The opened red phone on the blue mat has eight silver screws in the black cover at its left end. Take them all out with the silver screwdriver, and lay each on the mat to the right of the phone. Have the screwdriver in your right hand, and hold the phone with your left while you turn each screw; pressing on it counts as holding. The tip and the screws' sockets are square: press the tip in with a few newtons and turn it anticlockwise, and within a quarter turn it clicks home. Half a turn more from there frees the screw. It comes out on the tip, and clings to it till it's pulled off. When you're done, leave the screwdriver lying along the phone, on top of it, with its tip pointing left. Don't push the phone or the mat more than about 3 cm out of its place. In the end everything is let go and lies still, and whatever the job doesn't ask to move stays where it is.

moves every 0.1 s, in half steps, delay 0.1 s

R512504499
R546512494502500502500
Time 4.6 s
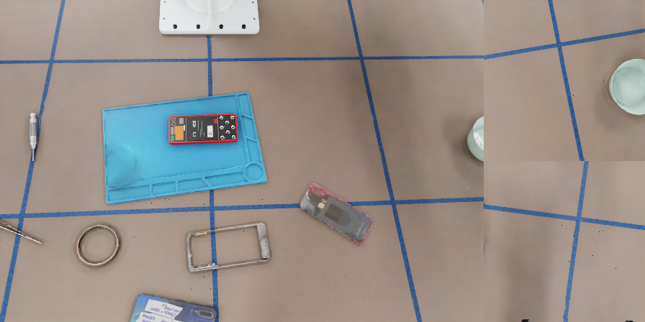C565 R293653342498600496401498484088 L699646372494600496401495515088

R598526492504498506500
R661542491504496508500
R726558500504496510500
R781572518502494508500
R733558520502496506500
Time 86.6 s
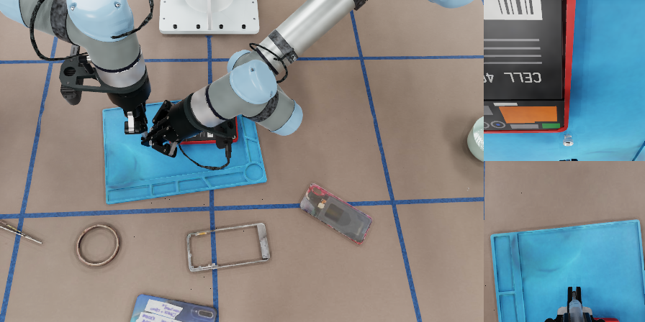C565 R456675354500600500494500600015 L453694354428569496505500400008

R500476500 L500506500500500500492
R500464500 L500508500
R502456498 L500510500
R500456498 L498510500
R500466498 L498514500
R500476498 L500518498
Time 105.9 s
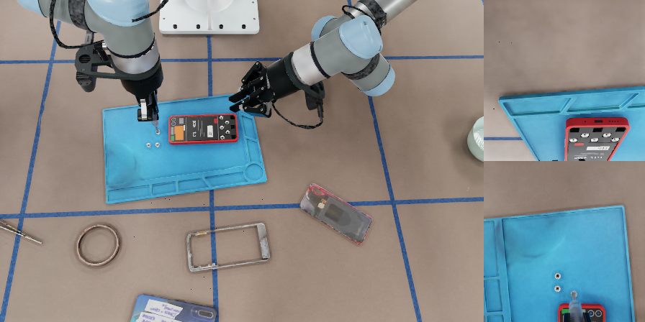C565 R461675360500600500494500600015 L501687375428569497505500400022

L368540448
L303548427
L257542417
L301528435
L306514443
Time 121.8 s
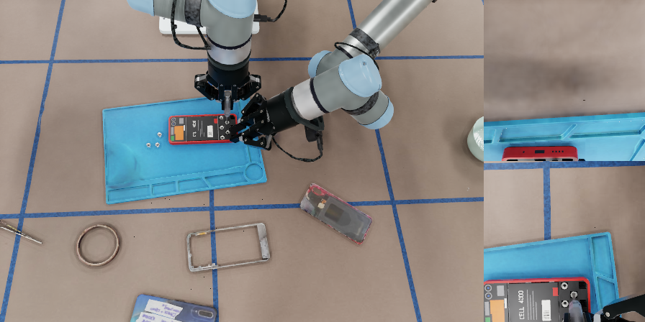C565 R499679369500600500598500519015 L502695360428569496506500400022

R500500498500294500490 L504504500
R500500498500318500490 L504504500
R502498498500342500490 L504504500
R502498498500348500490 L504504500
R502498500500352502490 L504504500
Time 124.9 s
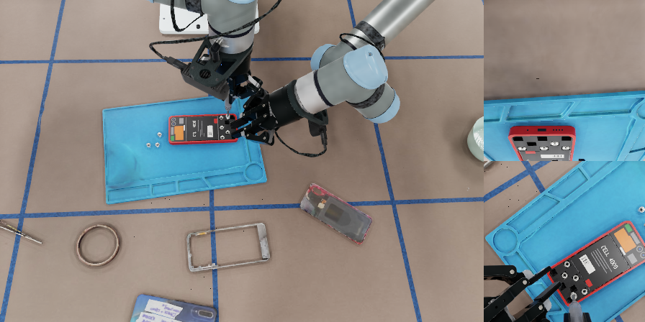C565 R499672369500600501414500551015 L502689360428569496506500400022

R421516476500550502490
R391520469500568502490
R367520466500584502490
R349520463500594500490
R339516465500602500490
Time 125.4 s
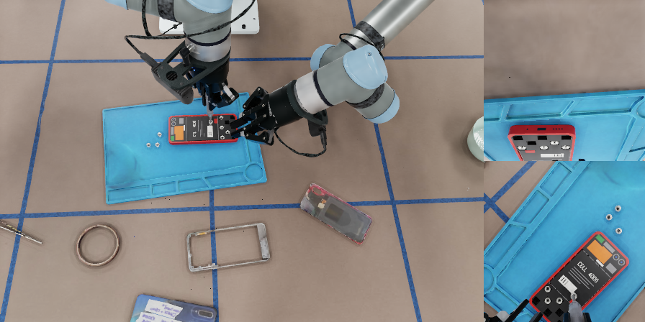C565 R483675365500600500437500578015 L502689360428569496506500400022

R337512469500602500490
R343506473500600500490
R357502480500590500490
R379500485500576500490
R408498490500558500490
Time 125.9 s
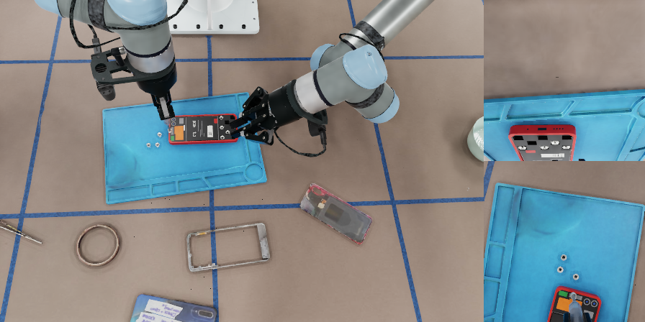C565 R461676361500600500481500598015 L502689360428569496506500400022

R440500493500538500490
R464500496500522500490
R480500497500512500490
R490502500
R494502500
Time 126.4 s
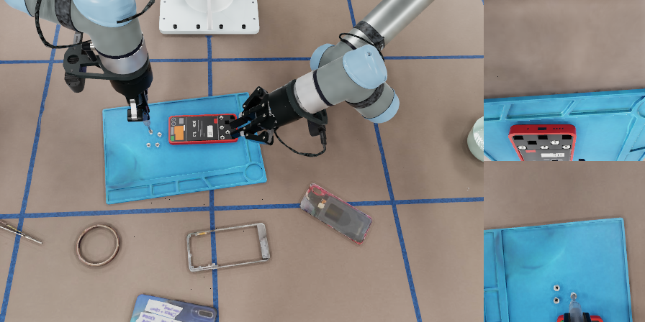C565 R456675360500600500494500600015 L502689360428569496506500400022

R496502500
hold
hold
L472506497
L400520492
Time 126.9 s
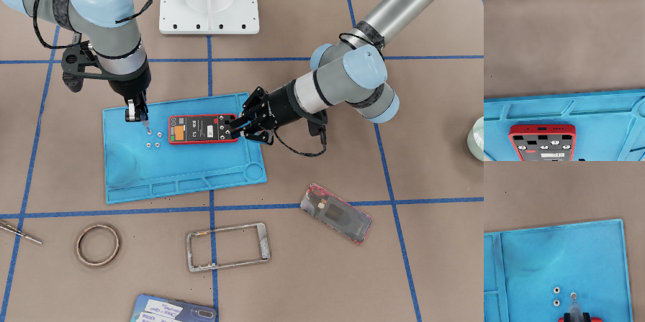C565 R455676360500600500495500600015 L501689360428569496506500400022

L308532491
L224534496
L262526499
L249514511
L293504515
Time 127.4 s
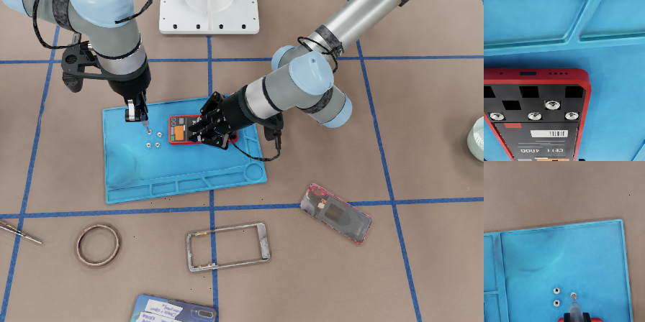C565 R455676360500600500495500600015 L472694359428569496506500400022

L349500513
L401498510
L446498506
L472500505
L486500501
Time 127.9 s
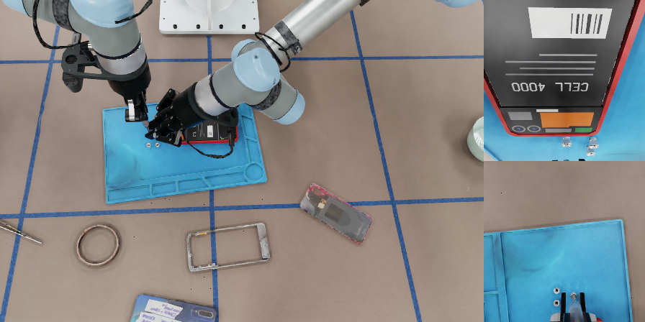C565 R455676360500600500495500600015 L454694360428569496506500400022

L492500502
hold
hold
hold
hold
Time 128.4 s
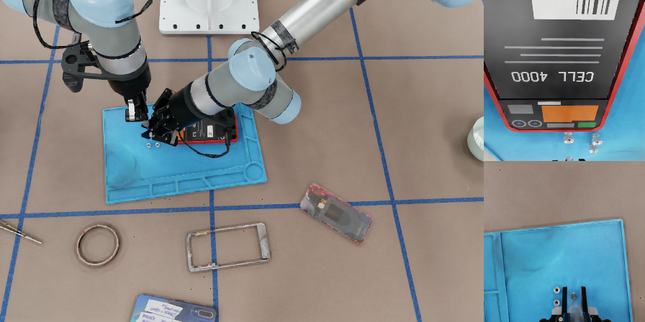C565 R455676360500600500495500600015 L453694360428569496506500400022

L504500500500500500478
L504500500500500500478
L504500500500500500478
hold
L504502500500500498487
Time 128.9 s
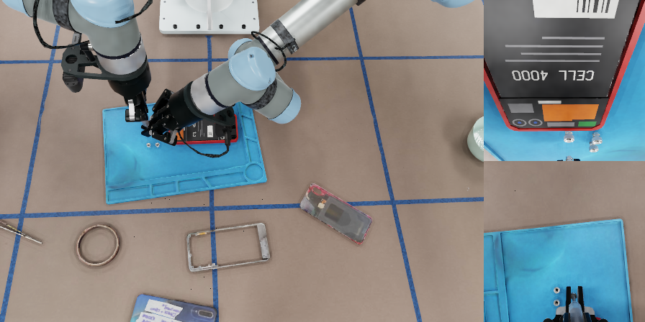C565 R455676360500600500495500600015 L453693361428569496506500400008

L502502500500500498492
R500488500 L502504500500500500492
R500476500 L502508500500500500492
R500466500 L502510500
R500458500 L500510500
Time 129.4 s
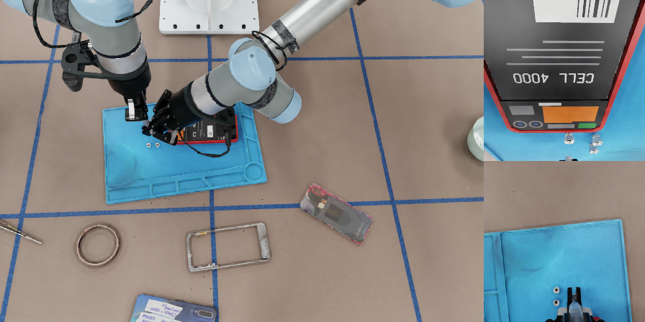C565 R455674360500600500495500600015 L454694361428570496506500400008

R500456500 L498508500
R500464500 L496506500
R500474500 L494508500
R502484500 L494512502
R502490500500544500490 L494510502
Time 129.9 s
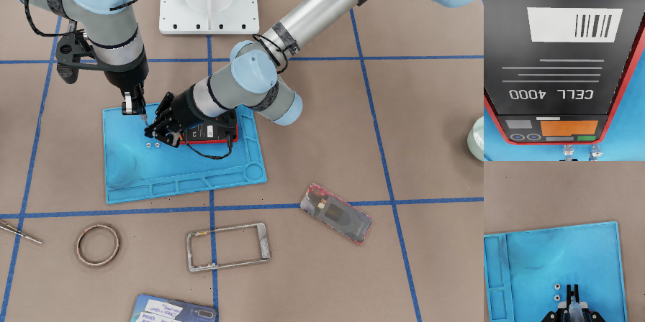C565 R455669360500600500495500600015 L454696360428570496506500400008

R502494500500588500490 L492506502
R502496500500628500490 L492502502500502500514
R500498500500656500490 L492500500500502500507
R500500500500670500490 L494498502500502500507
R500500500500678500490 L494498502500500500507
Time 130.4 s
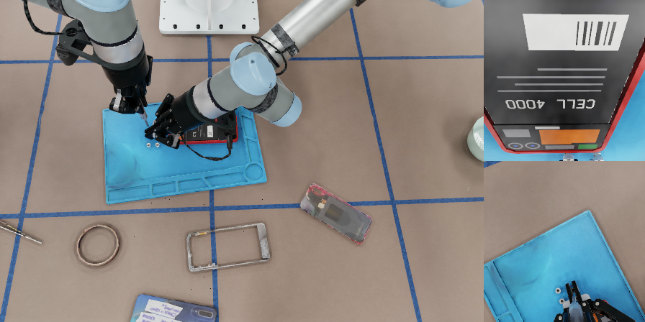C565 R455669360500600500548500588015 L454697361429570496506500400011

R500500500500656500490 L498492500
R500500500500632500490 L502486500
R500500500500608500490 L504482500
R500500500500588500490 L510482500
R500500500500572500490 L514484499
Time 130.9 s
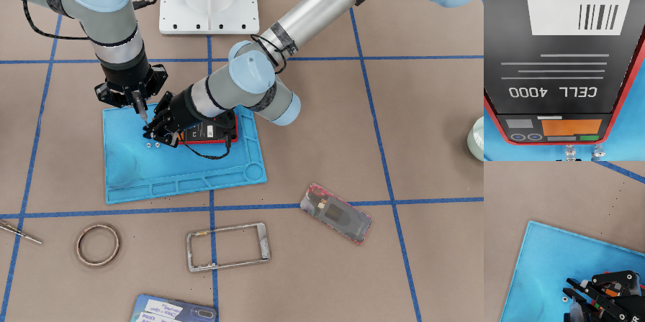C565 R455669360500600500594500534015 L453696361428570496505500400015

R500500500500560500490 L514484497
R500500500500550500490 L512486497500500500507
R500500500500544500490 L512486499500500500507
R500500500500538500490 L510488498500500500507
R500500500500534500490 L510488498500500500507
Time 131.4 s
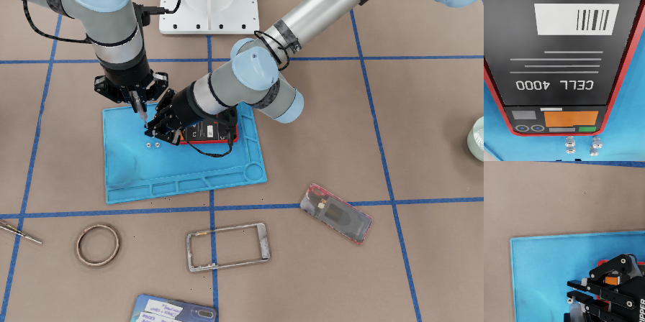C565 R455669360500600500600500506015 L455693361428570496505500400019

R500500500500530500490 L510490498
R500500500500526500490 L510492496
R500500500500524500490 L510492496
R500500500500522500490 L508492496
R500500500500522500490 L508492498
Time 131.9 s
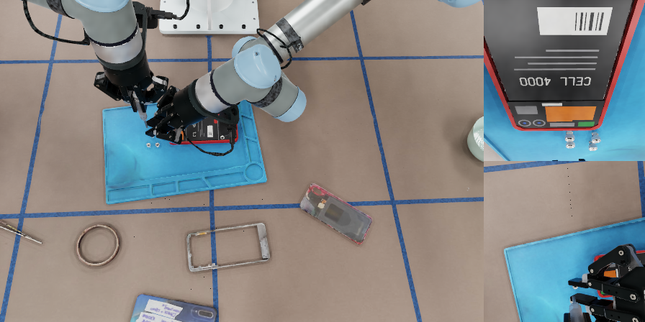C565 R455669360500600500600500491015 L455692361428570497505500400022

R500500500500522500490 L508492498
R500500500500522500490 L508494498
R500500500500522500490 L508494498
R500500500500522500490 L508494496
R500500500500520500490 L508494496
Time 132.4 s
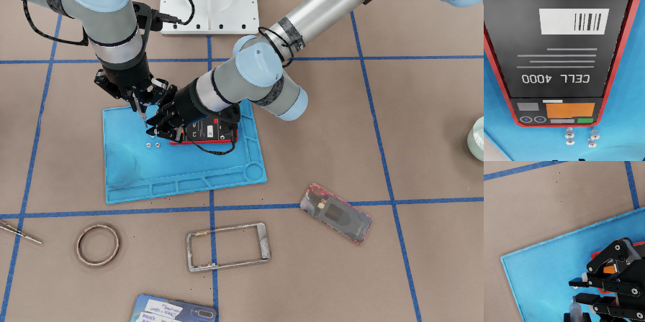C565 R455669360500600500598500480015 L456691361428570497505500400022

R500500500500520500490 L510492496
R500500500500516500490 L508494498
R500500500500556500490 L508496498
R500500500500596500490 L506498498
R500500500500634500490 L506498498
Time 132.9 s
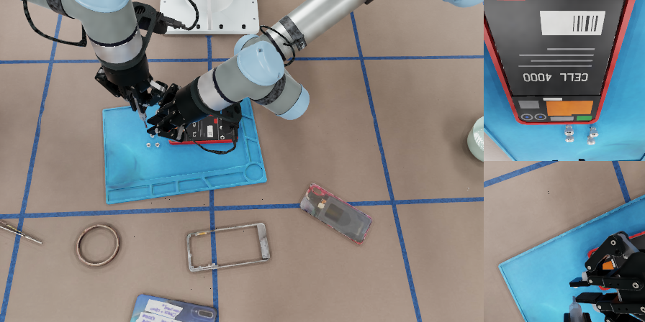C565 R455669360500600500593501463015 L457690361428570497505500400022

R500500500500660500490 L504500496
R500500498500672500490 L504500496
R500500498498678500490
R500500498498682500490
R500502500500686500490
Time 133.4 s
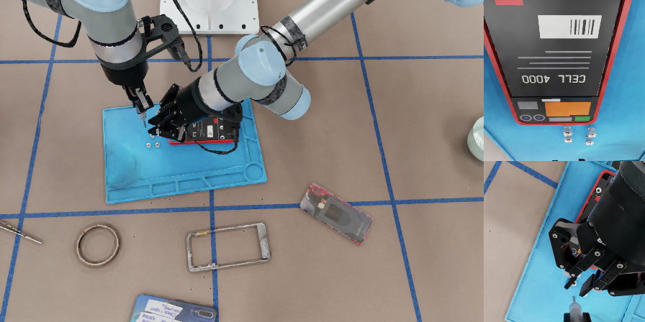C565 R455668360500600500535500406015 L457690361428570496505500400022

R500502500500644500490
R500502502500604500490
R500502502500564500490
R500502500500534500490
R500502500500516500490
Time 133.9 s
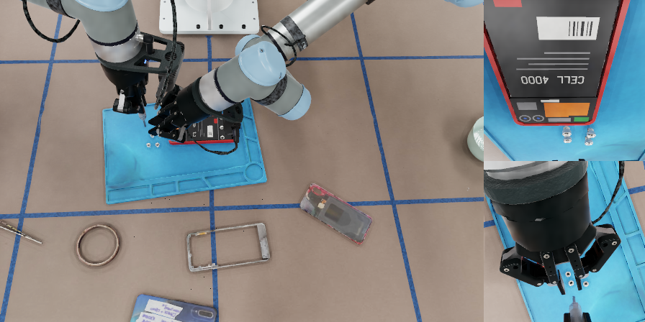C565 R455668360500600500477500403015 L457690361428570496505500400022

R500502500500508500490
L526506507
L593518522
L678528544
L749526565
